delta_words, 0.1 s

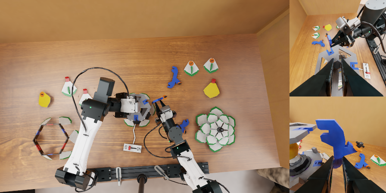R 77 950 86, -38 19 90, 92 -1 39, 19. L -27 865 64, 77 63 -1, -2 0 -100, 16. Camera 1115, 1 99 12, 100 -1 0

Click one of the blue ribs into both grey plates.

R right 0 tipaway 0 close 19 L left 1 up 1 near 7 tipaway 0 close 16
